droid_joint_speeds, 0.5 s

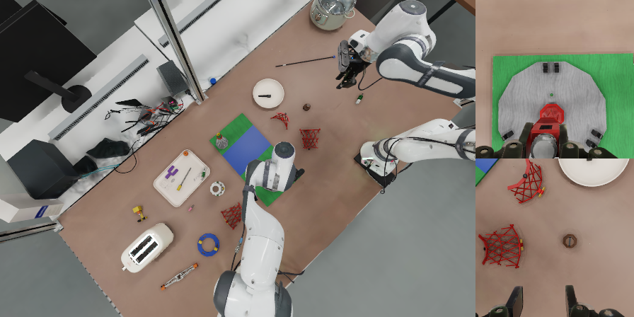R joints -11 -23 12 -130 13 108 -45, 439 -459 348, -1 13 -99, 69 -72 -10, 42. L joints -33 24 -27 -103 1 118 125, 311 4 168, -24 0 -97, 3 100 -1, 24. Camera 409 205 1181, 10 -9 -99, -68 -74 0

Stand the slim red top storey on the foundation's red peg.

[0.00, 0.00, 0.00, 0.00, 0.00, 0.00, 0.00, 0.51, 0.00, 0.02, 0.01, -0.02, 0.01, 0.04, 0.00, 1.00]
